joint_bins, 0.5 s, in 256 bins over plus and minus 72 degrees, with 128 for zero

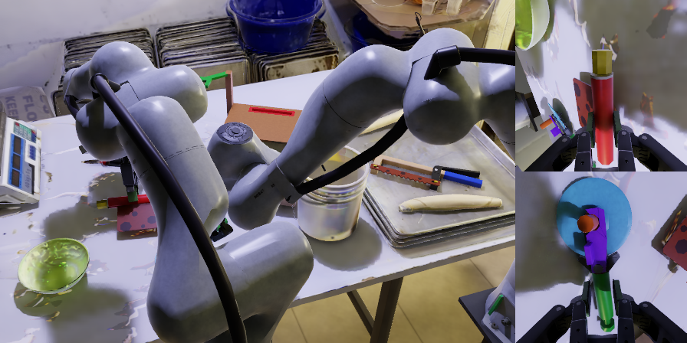R joints 63 40 -7 -105 5 162 -67, 401 289 37, 19 23 -96, 83 49 28, 32. L joints 18 54 -15 -72 20 88 -81, 568 430 53, -59 9 -80, 79 -13 -60, 26. Camera -482 407 966, 74 -22 -64, -29 -96 -1

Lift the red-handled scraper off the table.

101 112 146 125 165 114 121 122 128 128 128 128 128 128 128 1
